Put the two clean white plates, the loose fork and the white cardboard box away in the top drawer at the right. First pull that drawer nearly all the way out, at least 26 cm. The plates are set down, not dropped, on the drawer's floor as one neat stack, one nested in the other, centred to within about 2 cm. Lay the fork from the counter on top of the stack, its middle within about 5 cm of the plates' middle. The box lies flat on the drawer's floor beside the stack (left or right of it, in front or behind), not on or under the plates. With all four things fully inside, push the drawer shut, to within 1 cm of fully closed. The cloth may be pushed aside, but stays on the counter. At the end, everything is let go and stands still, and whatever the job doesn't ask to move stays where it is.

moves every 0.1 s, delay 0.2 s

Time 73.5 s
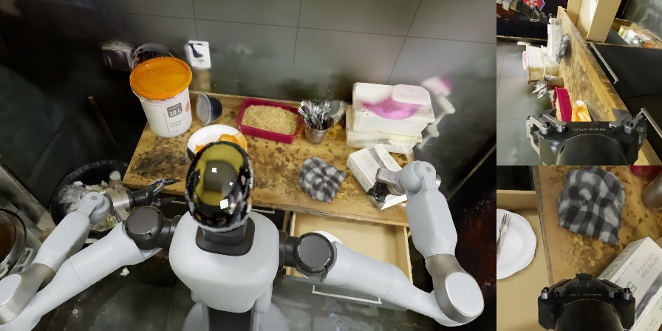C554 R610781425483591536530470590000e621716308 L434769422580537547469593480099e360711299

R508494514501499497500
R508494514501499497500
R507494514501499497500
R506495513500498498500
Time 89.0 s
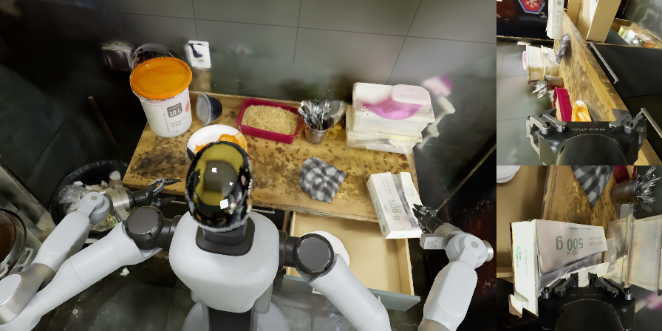C554 R647774406496556583496417556017e595730272 L434769422580537547469593480099e360711299

R499501486505500500500
R499501485505500501500e487495489
R499501484505501501500e488491489
R499503482504500500500
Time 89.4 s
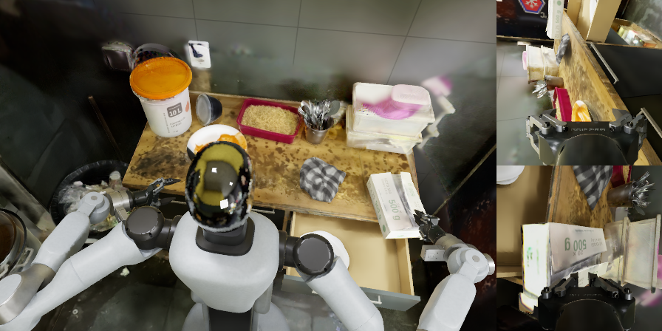C554 R647774401495551586496414551017e591731268 L434769422580537547469593480099e360711299

R499502483505500500500
R499506482503500501500
R499506482503500501500e498466495
R499507482503500501507
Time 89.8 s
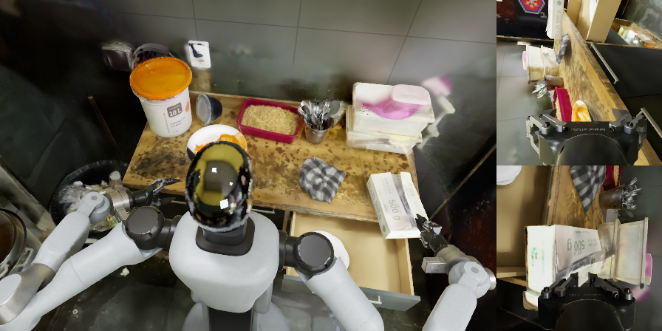C554 R646773396495543590496410543017e588722264 L434769422580537547469593480099e360711299

R498507482504500501507
R498508482504500501506
R499507482504501501500
R499507483505501501500
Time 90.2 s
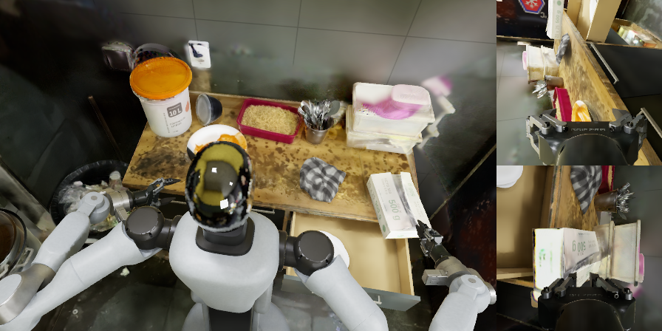C554 R645774389494536593496407536024e588712263 L434769422580537547469593480099e360711299

R500505487504500500500
R500510490504500500534
R500512492506500501534
R500514492507500501525
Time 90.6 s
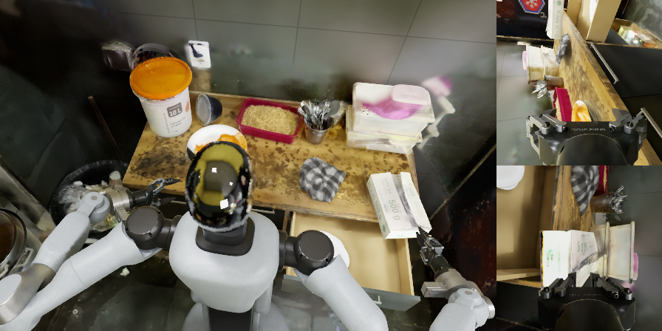C554 R645775384494530595496405530029e587711263 L434769422580537547469593480099e360711299

R501514493506501501507
R500512495506501501500e508501506
R500507496503500500500e511489507
R499511497501499500540
